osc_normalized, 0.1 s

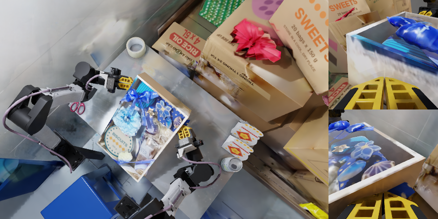R 397 -152 216, 49 87 4, 79 -47 39, 0. L 408 118 216, 44 -90 4, -82 -42 -39, 0. Camera 240 -185 1011, 20 16 -97, 63 -78 0

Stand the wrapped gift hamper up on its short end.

[0.030, -0.019, 0.021, 0.009, -0.008, -0.021, 1.00, 0.031, 0.026, 0.028, -0.012, -0.010, 0.037, 1.00]
